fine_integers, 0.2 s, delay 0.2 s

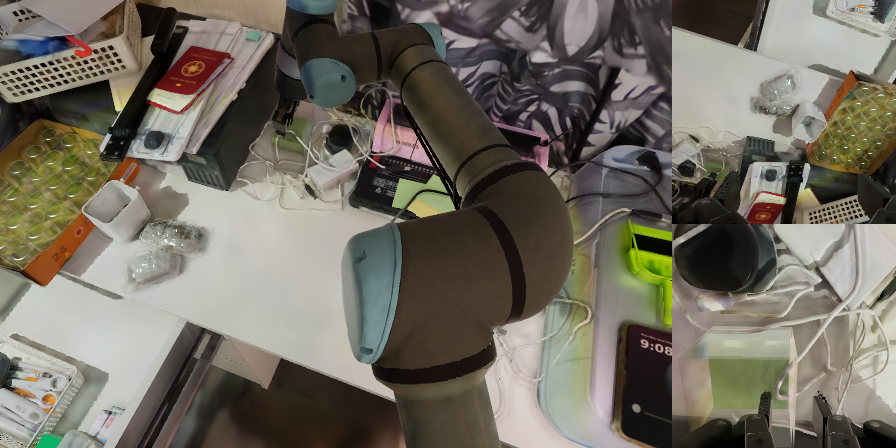R 813 116 85, 7 25 -97, -96 28 0, 34. L 380 369 438, 49 1 -87, 1 100 2, 88. Camera 158 -2 762, 52 1 -86, 1 -100 0
81265,11608,8508,-17604,23356,2321,3374,37997,36866,43759,151,26247,217,8760

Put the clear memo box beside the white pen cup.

81166,11653,6262,-17620,23349,2323,2357,37997,36865,43762,151,26246,217,8760
